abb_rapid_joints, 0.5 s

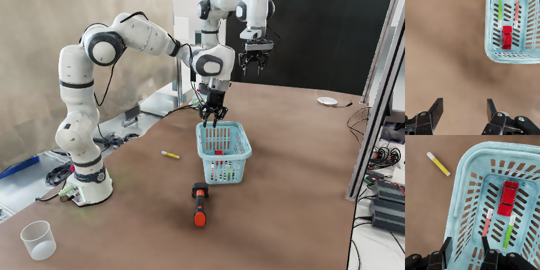R joints 31 9 20 -109 -4 106 -84, 345 -114 246, -12 -16 -98, 67 71 -20, 45. L joints -20 0 -21 -98 1 97 15, 427 169 422, 0 0 -100, -82 -57 0, 63. Camera 882 -1126 857, -43 75 -50, 87 49 0
T_ROB_R: MoveAbsJ [31.1,9.5,19.8,-109.1,-3.6,106.3,-84.1], vmax, fine, tool0;
T_ROB_R: g_MoveTo 44.8;
T_ROB_L: MoveAbsJ [-20.3,-0.4,-21.1,-97.5,0.6,96.7,15.5], vmax, fine, tool0;
T_ROB_L: g_MoveTo 62.8;

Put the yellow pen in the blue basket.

T_ROB_R: MoveAbsJ [33.0,-2.5,23.2,-123.9,0.0,114.6,-97.3], vmax, fine, tool0;
T_ROB_R: g_MoveTo 44.6;
T_ROB_L: g_MoveTo 62.5;
